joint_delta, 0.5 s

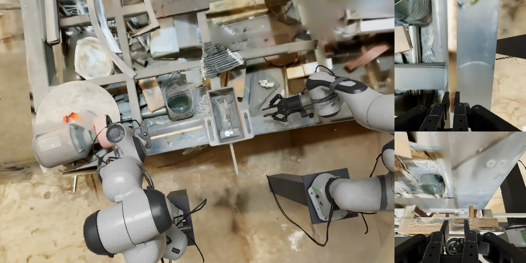R joints -11 15 21 -144 79 130 26, 405 -161 87, -3 81 -59, -100 -4 0, 27. L joints -34 6 43 -159 -11 163 105, 377 481 44, -1 2 -100, -100 -5 0, 12. Camera 230 204 1361, 11 -2 -99, -17 -99 0

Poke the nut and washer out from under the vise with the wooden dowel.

R500500500500500500500499 L490473514489514492486489
